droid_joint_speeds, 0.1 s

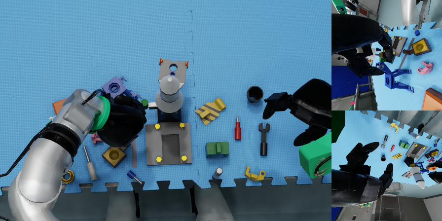R joints -25 -59 5 22 -5 -39 40, 285 -208 190, -15 34 -93, 67 72 16, 62, tips -5 46 136, -8 118 134, -43 38 56. L joints -83 41 -96 36 107 -28 66, 364 109 113, 70 -12 -71, 67 47 57, 39, tips 9 -63 134, 7 -108 136, -37 -38 67. Camera 79 29 1040, 29 -2 -96, -7 -100 0

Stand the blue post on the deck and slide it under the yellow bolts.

[0.00, 0.00, 0.00, 0.00, 0.00, 0.00, 0.00, 0.43, 0.000, 0.000, 0.000, 0.000, 0.000, 0.000, 0.000, 0.000, 0.000, 0.04, -0.26, -0.04, 0.41, 0.06, 0.06, 0.12, 0.65, 0.000, 0.000, 0.000, 0.000, 0.000, 0.000, 0.000, 0.000, 0.000]
